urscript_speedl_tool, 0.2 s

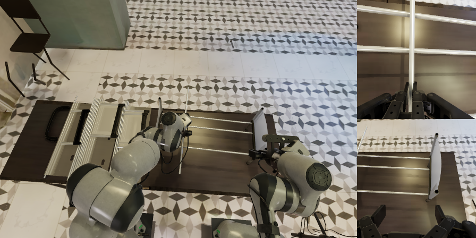R 394 785 261, 5 87 49, 100 -2 -7, 90. L 52 1035 442, 23 96 18, 97 -22 -10, 10. Camera 1175, 2 88 48, 100 -2 0

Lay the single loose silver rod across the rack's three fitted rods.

speedl(in_tool([0.000, 0.000, 0.000, 0.00, 0.00, 0.00]), a=5) # right
rq_move(0) # right
speedl(in_tool([0.000, 0.000, 0.000, 0.00, 0.00, 0.00]), a=5) # left
rq_move(255) # left
